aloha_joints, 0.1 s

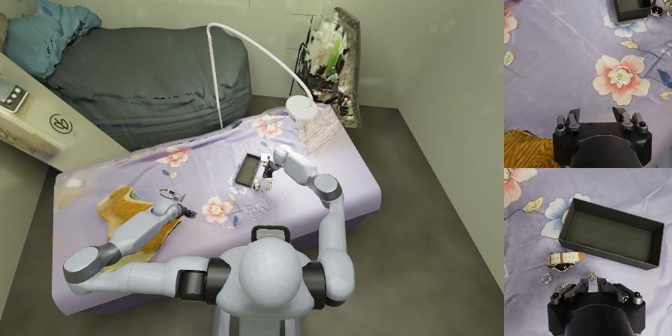R joints 17 83 -84 39 43 -20 -51, 651 -13 46, 13 28 -95, 99 -6 12, 16. L joints 58 -2 1 -113 -79 42 -5, 391 362 117, 35 -16 -93, -42 -91 0, 61. Camera -123 40 1439, 51 1 -86, 3 -100 1
[1.017, -0.032, 0.026, -1.980, -1.378, 0.733, -0.093, 0.68, 0.301, 1.444, -1.461, 0.679, 0.745, -0.348, -0.884, 0.18]

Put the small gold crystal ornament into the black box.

[1.016, -0.032, 0.027, -1.980, -1.379, 0.733, -0.093, 0.69, 0.313, 1.422, -1.425, 0.720, 0.713, -0.372, -0.892, 0.15]
